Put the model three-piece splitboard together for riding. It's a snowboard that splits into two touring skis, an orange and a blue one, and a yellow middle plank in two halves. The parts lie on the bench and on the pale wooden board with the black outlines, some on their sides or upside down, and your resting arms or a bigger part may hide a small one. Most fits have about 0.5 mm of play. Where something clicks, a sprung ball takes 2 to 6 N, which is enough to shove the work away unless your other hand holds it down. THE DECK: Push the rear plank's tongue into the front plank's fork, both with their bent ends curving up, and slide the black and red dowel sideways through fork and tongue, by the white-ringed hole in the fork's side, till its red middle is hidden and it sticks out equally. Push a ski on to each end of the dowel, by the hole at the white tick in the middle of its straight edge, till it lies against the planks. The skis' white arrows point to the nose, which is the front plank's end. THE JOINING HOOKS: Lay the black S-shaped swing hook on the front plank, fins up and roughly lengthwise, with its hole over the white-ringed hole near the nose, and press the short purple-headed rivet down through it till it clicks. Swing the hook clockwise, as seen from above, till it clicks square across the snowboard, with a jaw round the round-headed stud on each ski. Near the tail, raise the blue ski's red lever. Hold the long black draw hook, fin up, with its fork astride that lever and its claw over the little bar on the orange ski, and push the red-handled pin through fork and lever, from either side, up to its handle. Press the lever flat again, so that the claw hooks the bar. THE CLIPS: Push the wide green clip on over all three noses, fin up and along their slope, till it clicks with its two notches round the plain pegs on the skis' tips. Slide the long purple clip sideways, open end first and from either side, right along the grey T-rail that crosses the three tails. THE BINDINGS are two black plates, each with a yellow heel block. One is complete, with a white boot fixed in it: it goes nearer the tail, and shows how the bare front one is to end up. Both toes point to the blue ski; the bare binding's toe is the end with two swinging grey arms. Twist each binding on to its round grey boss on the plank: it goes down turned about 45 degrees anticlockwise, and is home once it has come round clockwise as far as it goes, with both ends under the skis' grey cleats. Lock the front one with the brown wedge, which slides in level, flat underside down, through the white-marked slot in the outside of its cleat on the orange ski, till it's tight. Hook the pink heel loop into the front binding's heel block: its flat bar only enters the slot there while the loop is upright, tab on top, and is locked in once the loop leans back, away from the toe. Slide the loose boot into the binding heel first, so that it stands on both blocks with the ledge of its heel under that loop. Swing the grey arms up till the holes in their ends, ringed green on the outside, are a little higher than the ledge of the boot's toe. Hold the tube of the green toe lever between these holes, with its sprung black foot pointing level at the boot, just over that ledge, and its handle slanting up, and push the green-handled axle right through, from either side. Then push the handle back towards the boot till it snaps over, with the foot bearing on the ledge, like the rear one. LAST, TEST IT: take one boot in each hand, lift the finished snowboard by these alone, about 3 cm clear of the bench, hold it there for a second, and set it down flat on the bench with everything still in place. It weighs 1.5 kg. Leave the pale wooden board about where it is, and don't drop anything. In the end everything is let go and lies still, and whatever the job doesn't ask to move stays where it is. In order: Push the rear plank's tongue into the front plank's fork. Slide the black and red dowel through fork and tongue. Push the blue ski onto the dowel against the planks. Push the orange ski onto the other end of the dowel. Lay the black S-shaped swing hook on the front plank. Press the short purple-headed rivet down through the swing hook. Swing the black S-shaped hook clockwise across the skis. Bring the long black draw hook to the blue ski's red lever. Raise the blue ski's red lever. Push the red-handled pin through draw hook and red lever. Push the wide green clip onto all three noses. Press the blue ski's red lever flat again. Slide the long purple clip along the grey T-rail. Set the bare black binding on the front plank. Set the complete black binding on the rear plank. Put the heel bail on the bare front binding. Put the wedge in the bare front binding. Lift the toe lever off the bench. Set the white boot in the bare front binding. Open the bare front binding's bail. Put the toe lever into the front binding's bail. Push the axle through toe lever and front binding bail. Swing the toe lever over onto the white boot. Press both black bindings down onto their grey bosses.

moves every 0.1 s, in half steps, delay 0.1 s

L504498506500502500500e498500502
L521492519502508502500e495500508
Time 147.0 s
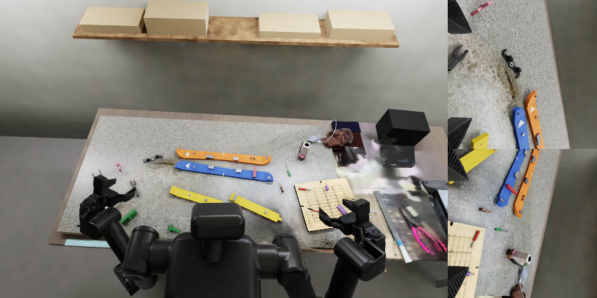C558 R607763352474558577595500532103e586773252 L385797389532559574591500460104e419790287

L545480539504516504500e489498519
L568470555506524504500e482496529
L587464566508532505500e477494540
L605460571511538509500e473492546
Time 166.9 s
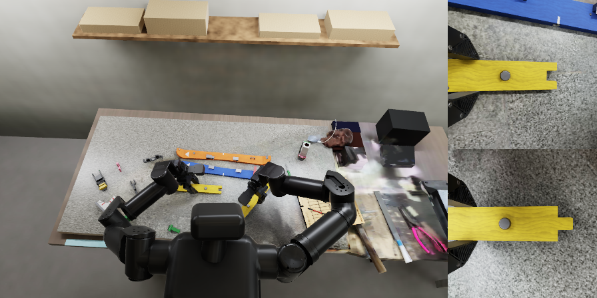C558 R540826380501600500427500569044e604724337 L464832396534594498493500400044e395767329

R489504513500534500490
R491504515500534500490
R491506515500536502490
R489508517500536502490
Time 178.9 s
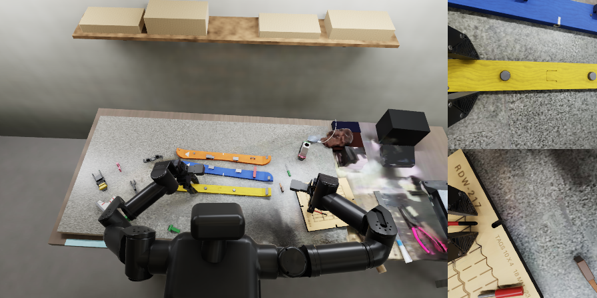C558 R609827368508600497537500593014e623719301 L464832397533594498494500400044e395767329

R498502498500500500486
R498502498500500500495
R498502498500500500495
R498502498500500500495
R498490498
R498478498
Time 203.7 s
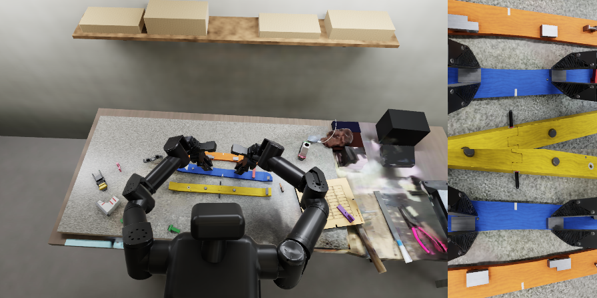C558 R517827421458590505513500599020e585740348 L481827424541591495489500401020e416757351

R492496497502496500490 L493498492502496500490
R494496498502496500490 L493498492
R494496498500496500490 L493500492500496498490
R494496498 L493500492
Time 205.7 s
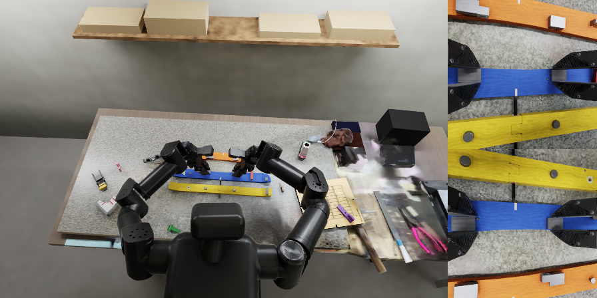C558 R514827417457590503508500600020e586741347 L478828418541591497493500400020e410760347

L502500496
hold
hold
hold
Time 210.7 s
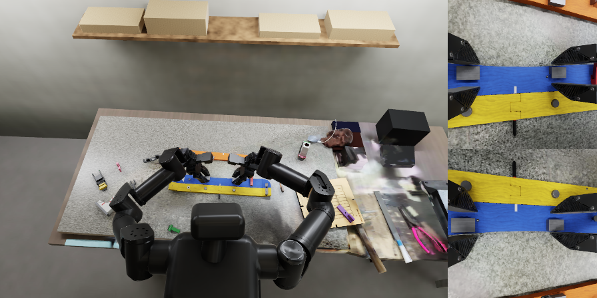C558 R514828407458591502507501600032e590741344 L478828409542591495492498400032e404762342

R500498504 L496498506
R498496502 L495500508
R498496502 L493498509
R502484502 L489490509
R504472502 L485480509
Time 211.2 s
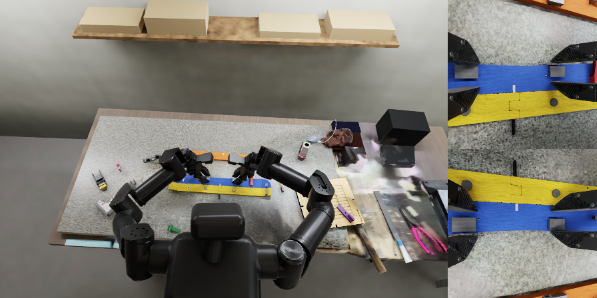C558 R514828407458591502507501600032e591740344 L478828408542591495493498400032e404762342

R506464504 L483474509
R504462506 L483472511
R502474506 L487482511
R498486506 L491490511
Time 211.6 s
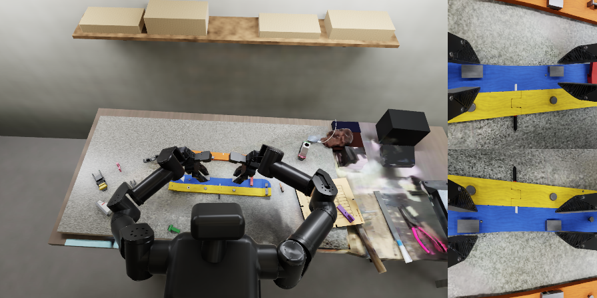C558 R515823407458591501507502600032e592738344 L476824408542591495493498400032e402761341

R498492504 L495496508
R498492504 L495496508
R498492504 L496496506
R498492504 L496498506
R498494504 L496498506
R498496502 L496498506
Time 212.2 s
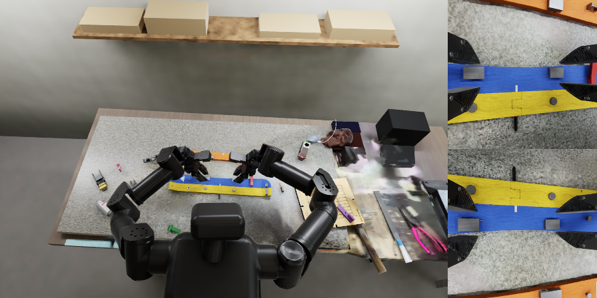C558 R515822408458591502507501600032e592738344 L476824409542591496493499400032e402761342

L496498506
L496498506
L496498506
L496498504
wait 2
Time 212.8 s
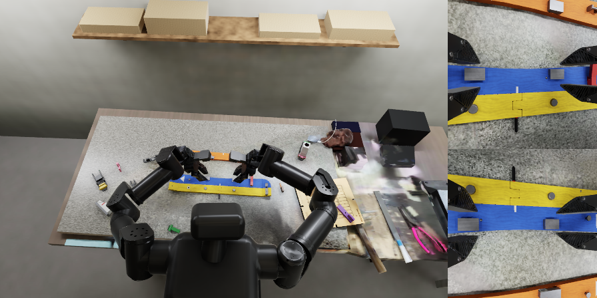C558 R515822408458591502507501600032e592738344 L476824409542591496493499400032e402761342

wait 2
R500498506e500500500
R500492526504502502500e492502505
R500486552506502502500e483504511
R499484570506502504500e471506518
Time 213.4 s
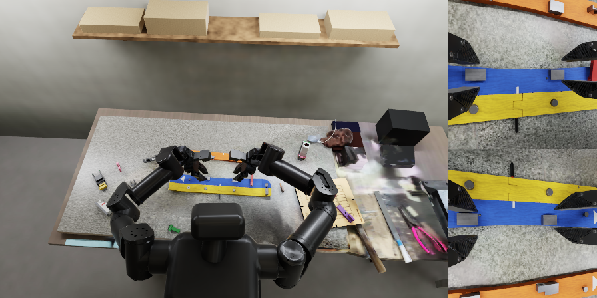C558 R515820413458591504508499600032e590738345 L475824410542591497493499400032e402761342

R500482582508502503500e461508521
R506482586508502501500e456510523
R508482582e450510524
R509488574502504502500e446510524
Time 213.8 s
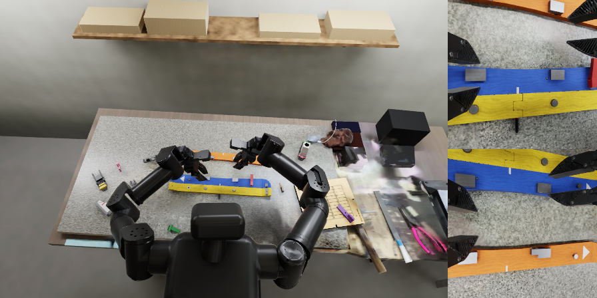C558 R516816427457590508508494600032e583739349 L475824410542591497493499400032e402761342

R513494563e445508522
R515504547496502500500e445508518
R518510531494502498500e447508516
R515514517494502498500e455506511
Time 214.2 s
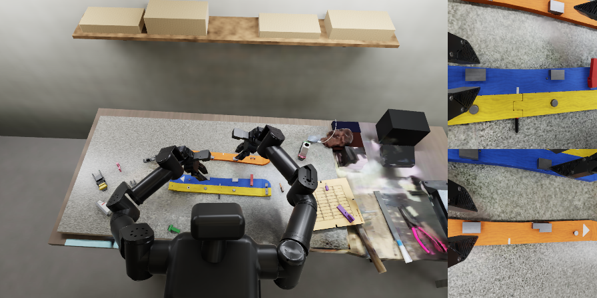C558 R518815439457590509509495599032e573740353 L475824410542591497493499400032e402761342

R513516507492502499500e461504509
R508516501492500499500e468504506
R504512498e480502503
R504508498e496502500
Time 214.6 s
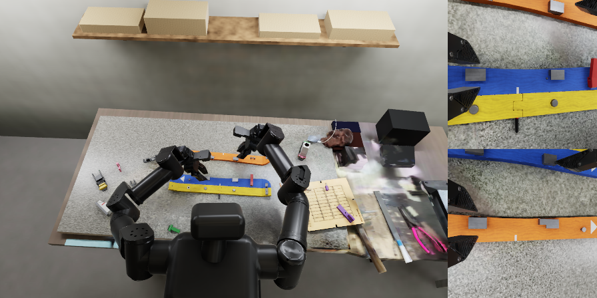C558 R520817441458591504509499600032e565741355 L475823410542591497493499400032e402761342

R504506498
R504506498
R502504498
R502504498
R502506498
R502506498
R502504498
R502504498
R502504498
R502504498
R502504498
R502504498
R502504498
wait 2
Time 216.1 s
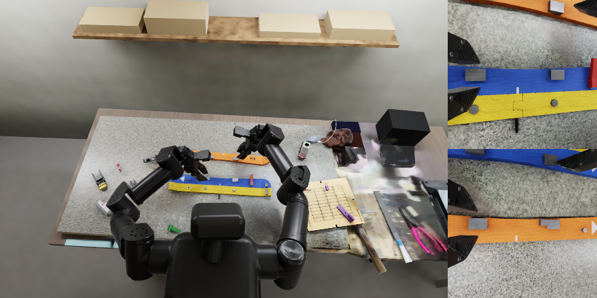C558 R520818441458591504509500600032e565741355 L475823410542591497493499400032e402760342

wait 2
L502500504502504502500e502498504
L505496516510510503500e505494508
L512492529521518509500e507488514
L519486543529528514500e512482521
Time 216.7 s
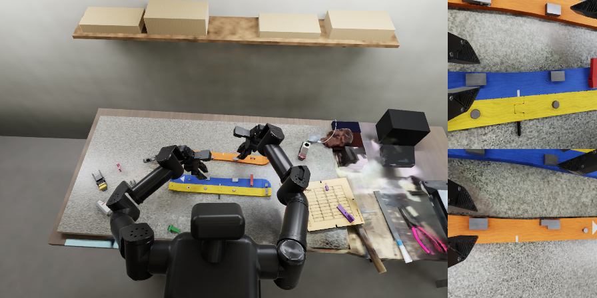C558 R521818441458591504509500600032e565741355 L476823412540592500489505401032e402759343

L528478552537538517500e514474529
L532472558543546519500e514468531
L534470556546552525500e514464533
L534470552546556529500e517460535
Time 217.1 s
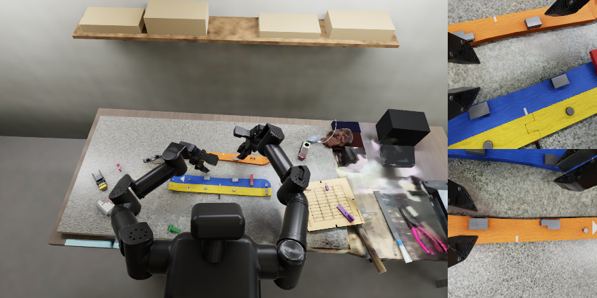C558 R521818441458591504509500600032e565741355 L481818425528594520454531417032e405753349

L533470546546562531500e517456535
L525476538543564535500e516452533
L516482529539562539500e516452531
L506488522533560542500e516452529
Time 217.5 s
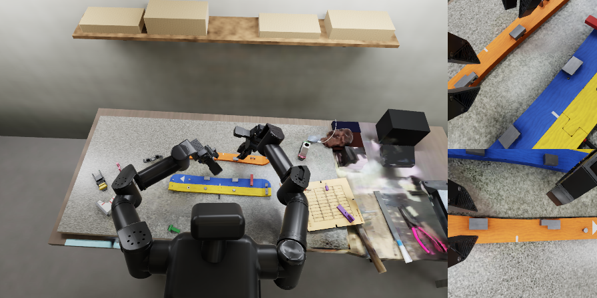C558 R521818441458591504509500600032e565741355 L486813432520591536420536453032e407746354

L493496517527556542500e514452525
L481498515521550541500e514454521
L473500514517542537500e511460517
L471500512512534531500e509466513
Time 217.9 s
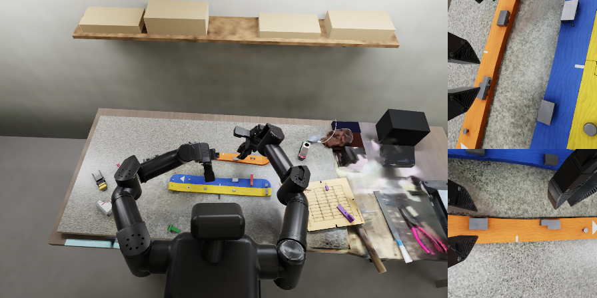C558 R521818441458591504509500600032e565741355 L483813435509587548401512497032e409737358

L472502508508524526500e507474510
L482500507505514516500e506484506
L496500502502506506500e504494502
hold
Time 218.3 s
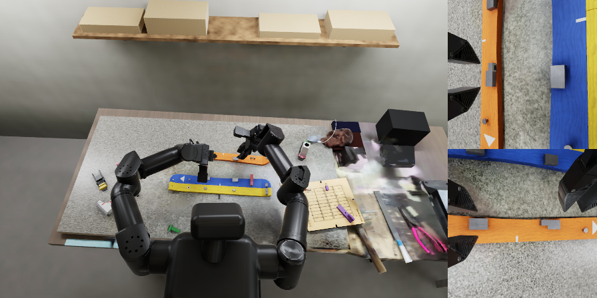C558 R521818441458591504509500600032e565741355 L479813437505586550400500509032e410733360

L502504498
L502504498
L502504498
L502504498
L502504498
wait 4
R494510500 L500510504500500500508
R488522501 L501518510500500500508
R488518499 L500516506498500500506
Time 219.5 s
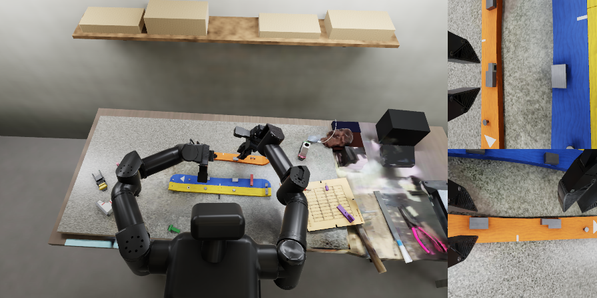C558 R520819441458590504510500600032e564741355 L480814437505586551400500510036e411733360

R490520501 L500516506498500500510
R490522503 L501518508500500500508
R488518501 L498516504500500502506
R490516499 L500516504500500502510
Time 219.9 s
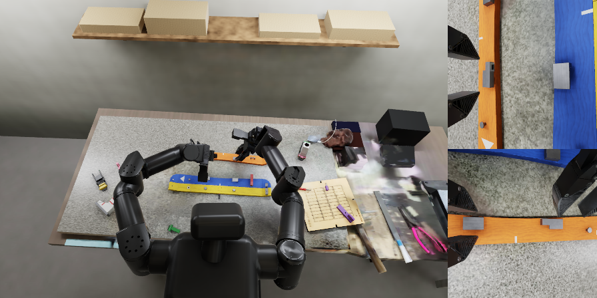C558 R518823441458590504509500600032e559742356 L480817439505586550400500509045e413734361

R490518501 L501516508500500500508
R490520501 L500518506498500500506
R492512501 L500518506498500500508
R496502502 L502516506500500500506
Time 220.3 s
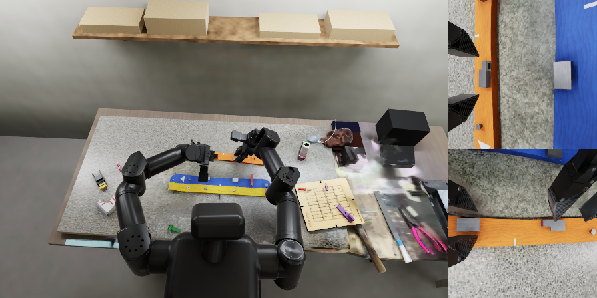C558 R517827441457590504509500600032e553742356 L480820441505586550400500509053e415735361

R496500504 L500516506500500500505
R496500502 L500512504
R496498502500500500467e502498500 L500510504
R500498502500500500467 L500510504
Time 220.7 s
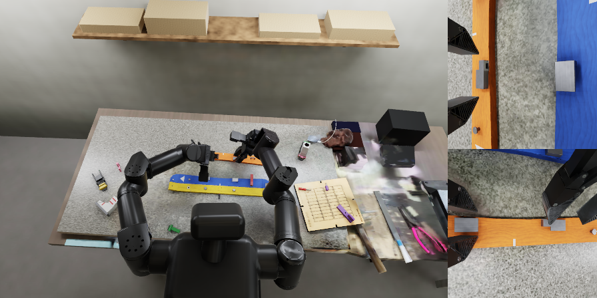C558 R516828441458590504510500600028e551742357 L480823442505586550400500509058e417736361

R498496502500500500477e510500499 L500512502
R496498500500500500481e514502499 L500512502
R494498500500500500480e516502499 L500510502
R496498500500500500480e516500499 L500506502
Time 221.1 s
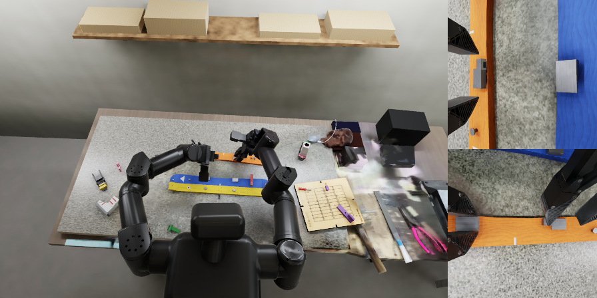C558 R517828441458591504510500600020e550742357 L480825443505586550400500509058e418736361

R496498500e516500499 L500506502
R496496500e516500499 L500508502
R496496500e516500499 L500508500
R496498500e514500499 L500506500
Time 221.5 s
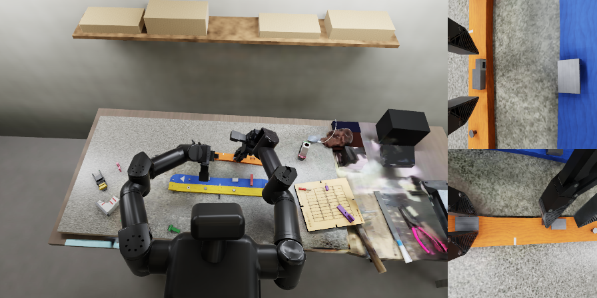C558 R516828441458591504510500600020e550742357 L480826444505586550400500509058e419737362

L500506500
L500506500
L500506500
L500506502
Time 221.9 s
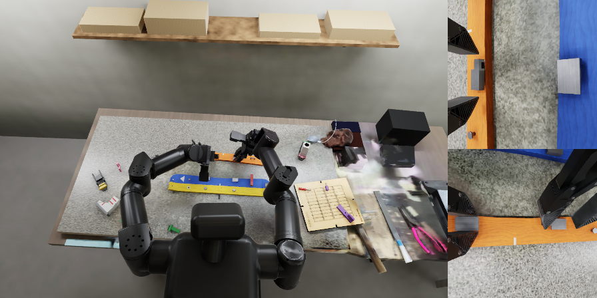C558 R516828441458591504510500600020e551742357 L480826444505586550400500509058e420737362

L500506502
L500506500
L500506500
L500506500
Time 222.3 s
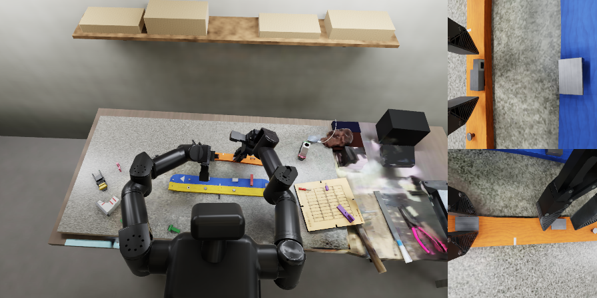C558 R516828441458591504510500600020e551742357 L480827445505586550400500509058e420737362

L500506500
L500506500
L500504500500500500460
L500502498500500500460
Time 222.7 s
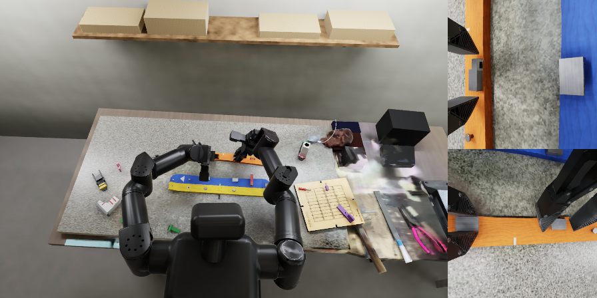C558 R516828441458591504510500600020e551742357 L480828445505586550400500509051e421738362

L500502498500500500460
L498502498498500502460
L498502498498500502460
L498500498500500500460
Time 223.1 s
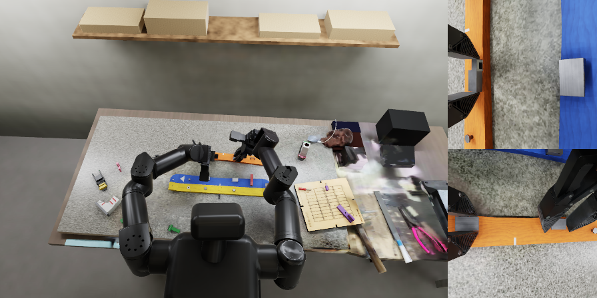C558 R516828441458591504510500600020e551742357 L480828445505586550400500509046e421738362

hold
hold
hold
hold
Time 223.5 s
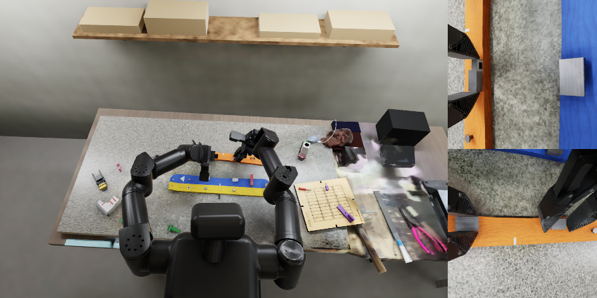C558 R516827441458591504510500600020e552742356 L480828445505586550400500509046e421738362

R500490496 L500492494
R499482492 L499482492
R499480488 L499480486
R497484484 L497484482
R497486482 L497486480
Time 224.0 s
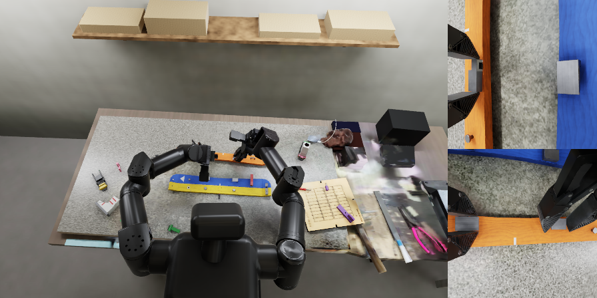C558 R516824438458591504510500600020e562743355 L480825443505586550400500509046e418737361

R497486482500498500490 L496486478500498500490
R497486482 L496484478
R499486482 L498486478
R499488480500498502490 L498488478
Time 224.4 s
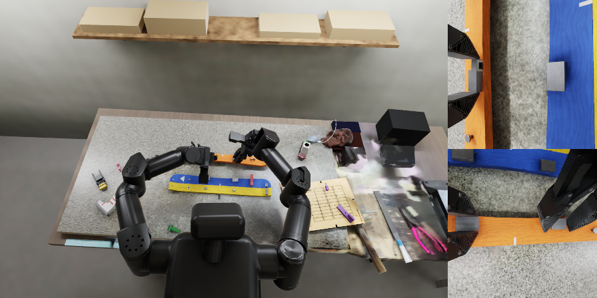C558 R515821435459591503509500600020e568744353 L479822439504586551400500508046e414736360

R499486482 L498486478
R499488480 L498488478500498500490
R499488480 L498488478
R499490480 L498490476
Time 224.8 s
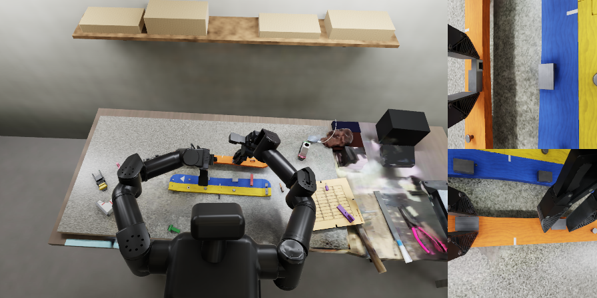C558 R515819431458591503508500600020e574744351 L479819434503586551400500508046e410736359

R499488480500498500490 L498490478
R498490478 L498490476
R498492478 L498492476
R498496476 L498494474498498500490
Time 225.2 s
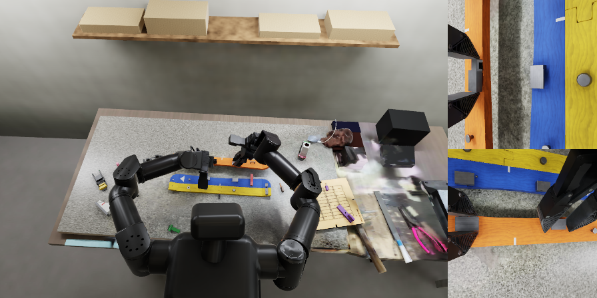C558 R515817427458591503507500600020e578744350 L479817430503586551400500507046e407736358

R498496476 L498496474
R498496476 L498496476
R498496476 L498496476
R498498476 L498498474
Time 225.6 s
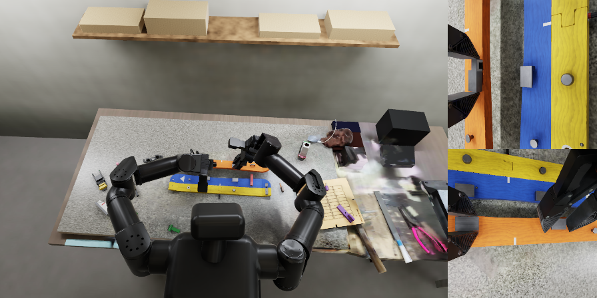C558 R514816422458591502507500600020e582745347 L478816425503586550400499506046e404736356

R498500476 L498500474
R498500476 L498500476
R498500476 L500500476
R498500476 L498500476
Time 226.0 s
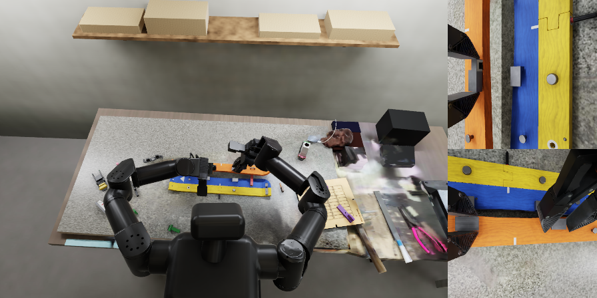C558 R514815417458591502507500600020e585745345 L478816420503586550400499506046e402737355

R498500476 L498500474
R498500476 L498500476
R498502476 L500500476
R498502476 L500500476
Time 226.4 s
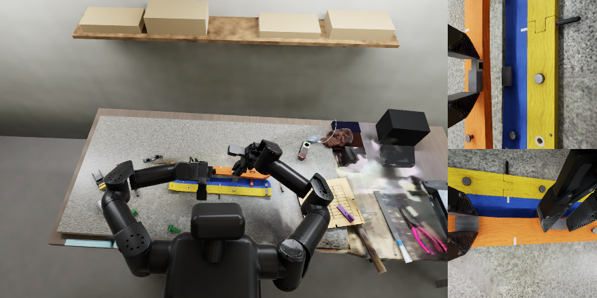C558 R514815412458591502507500600020e588746343 L478816416503586550400499506046e399738353

R498502474 L500500474
R498502474 L500500474
R498502476 L500502474
R498502476 L500500476
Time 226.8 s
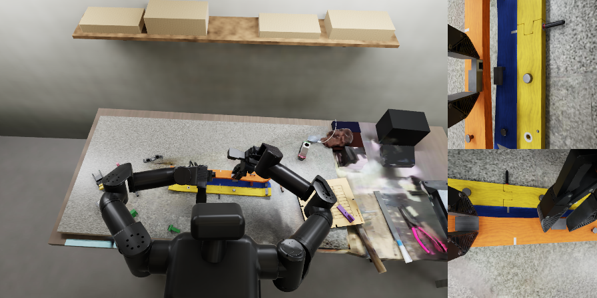C558 R513815407458591502507500600020e591747341 L477816411503586550400499506046e397739352

R500500474 L500500476
R500500474 L500500476
R498502474 L498500474
R498502474 L498500474
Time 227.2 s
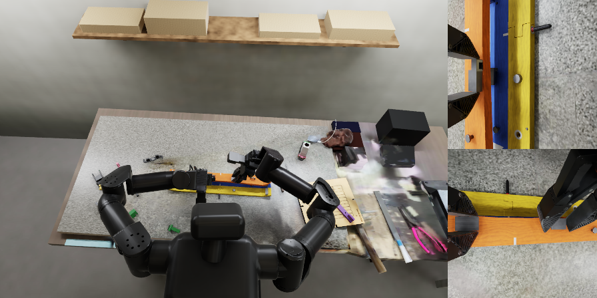C558 R513815402458591503507500600020e594747338 L477816405503586550400500506046e395740350

R498502476 L498500474
R498502476 L500500476
R498502476 L500502476
R500502474 L500500474
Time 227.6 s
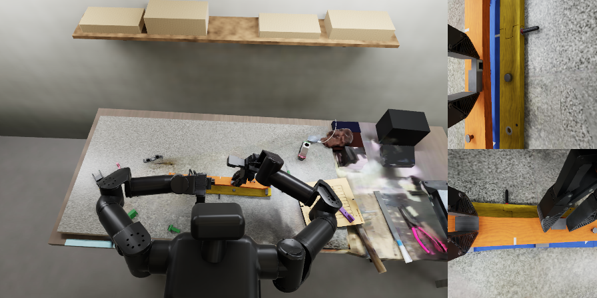C558 R513815397458591503507500600020e595748336 L477816400503586550400500506046e394741348

R498502474 L500500474
R498502474 L500500474
R498502476 L500500476
R498502476 L500500476
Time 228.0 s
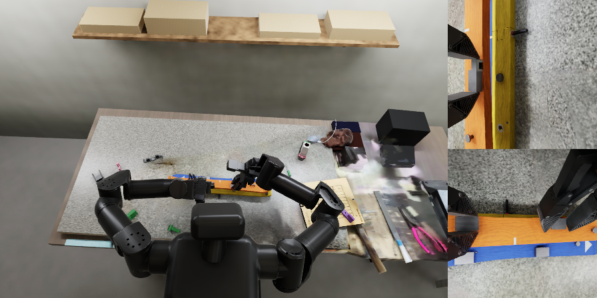C558 R512815393458591503507500600020e597749334 L476816396503586550400499506046e392741347

R498502474 L500500474
R498502474 L500500474
R498502474 L500500474
R498502476 L500500476
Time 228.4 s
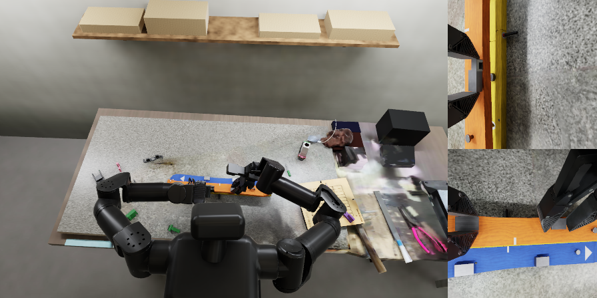C558 R512816388458591503507500600020e599749332 L476816391503586550400499506046e391742346

R500502474 L500500476
R500500474 L500500474
R498502474 L500500474
R498502474 L498502474
